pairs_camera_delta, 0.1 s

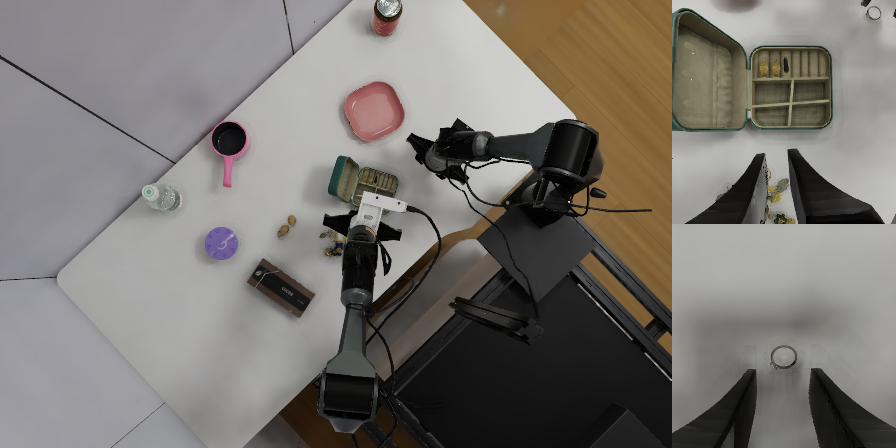R 226 -142 1411, 0 6 100, 78 62 -4, 34. L 60 -20 1312, 7 -35 93, 98 21 1, 15. Camera 1436, 0 -6 -100

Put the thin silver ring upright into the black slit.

R: position x=+3 y=-1 z=+7 rotation rx=+0.1 ry=+0.1 rz=-0.3 grip=-1 | L: position x=+0 y=+0 z=+0 rotation rx=+0.0 ry=+0.1 rz=-0.2 grip=-1
